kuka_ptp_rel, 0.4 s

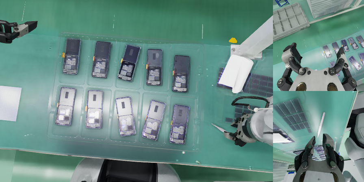R joints 52 -50 -82 -119 168 21 -28, 285 -284 53, -8 7 -99, -98 15 9, 24. L joints 80 -53 -113 -126 37 -6 -75, 458 349 285, 80 -20 -56, -26 -97 -3, 121. Camera 234 11 847, 15 3 -99, 17 -98 0

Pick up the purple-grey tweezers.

R: PTP_REL {A1 -2.54, A2 3.75, A3 2.92, A4 -2.59, A5 2.82, A6 -9.92, A7 -7.00}
R: GRIP(23.7)
